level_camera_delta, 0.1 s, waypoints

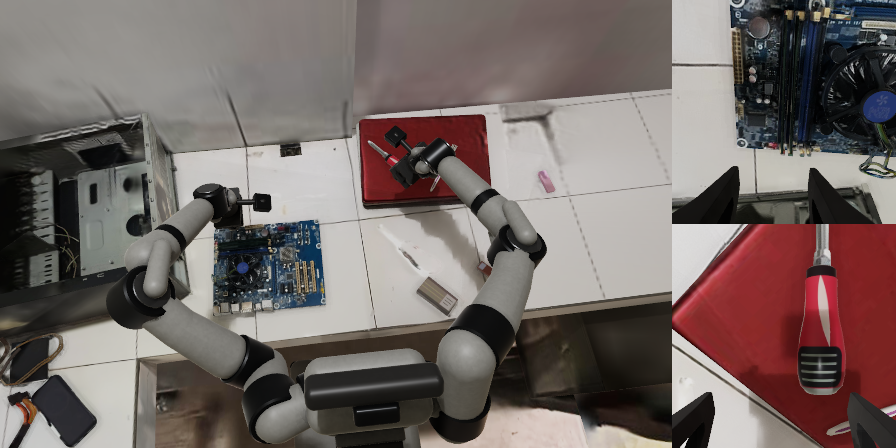R 177 1117 627, -22 92 32, 72 -7 69, 71. L -279 1120 476, 0 100 0, 12 0 -99, 35. Camera 1291, -1 92 38, 100 1 0

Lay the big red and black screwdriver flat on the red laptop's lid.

R504488499501500498501 L500500500499500500501
